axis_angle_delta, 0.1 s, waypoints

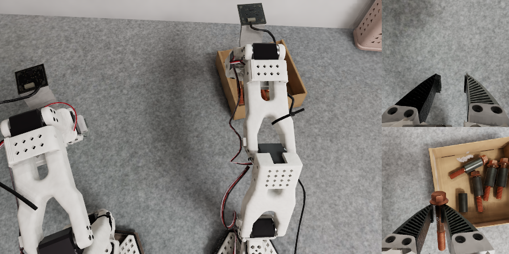R 307 -113 105, 42 2 -91, 9 -100 2, 11. L 174 179 116, 28 12 -95, 39 -92 0, 27. Camera -2 -6 557, 40 -2 -92, 1 -100 2

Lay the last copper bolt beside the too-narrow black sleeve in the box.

right position: 1.3 -1.2 -1.0; rotation: -0.24 -0.96 -0.16 1.8; gripper: 0.0
left position: 0.0 -0.1 0.0; rotation: -0.33 -0.19 -0.92 0.4; gripper: 2.7
